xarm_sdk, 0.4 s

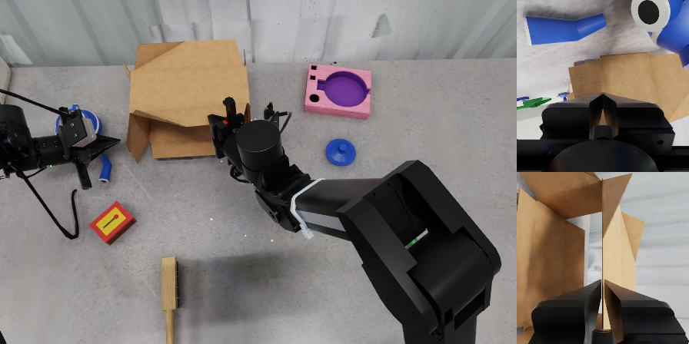R 498 13 156, 83 46 -32, 37 0 93, 3. L 519 223 72, 32 -82 -47, 95 25 21, 0. Camera 139 -20 740, 38 -6 -92, -12 -99 1
right.set_servo_cartesian([497.7, 13.1, 156.3, 109.2, -9.8, 115.4])
right.set_gripper_position(26)
left.set_servo_cartesian([518.9, 222.7, 72.2, 156.1, 59.0, 83.9])
left.set_gripper_position(0)

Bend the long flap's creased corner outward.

right.set_servo_cartesian([434.3, -12.3, 158.9, 109.0, -9.9, 106.2])
right.set_gripper_position(0)
left.set_servo_cartesian([412.5, 236.0, 112.3, 153.6, 59.4, 81.0])
